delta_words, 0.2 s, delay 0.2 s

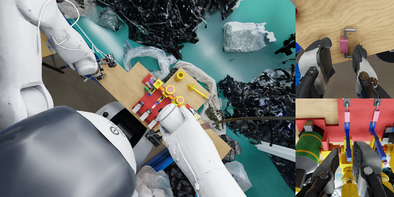R 84 742 -23, -2 100 2, -73 -3 69, 18. L -280 920 221, 1 100 1, 41 1 -91, 27. Camera 985, 0 100 8, 100 0 0

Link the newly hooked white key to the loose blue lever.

R close 1 L right 1 down 12 tipaway 0 open 1
